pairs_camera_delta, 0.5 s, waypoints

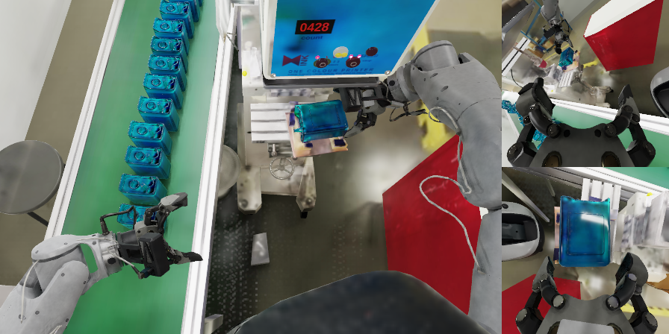R 227 -135 868, -68 27 68, -14 -96 25, 118. L -109 119 675, 91 -25 33, 18 96 23, 120. Camera 920, 0 -37 -93

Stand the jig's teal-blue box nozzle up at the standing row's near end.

R: position x=-7 y=+3 z=+6 rotation rx=+0.1 ry=-0.3 rz=-0.1 grip=-38 | L: position x=+0 y=+0 z=+0 grip=+1
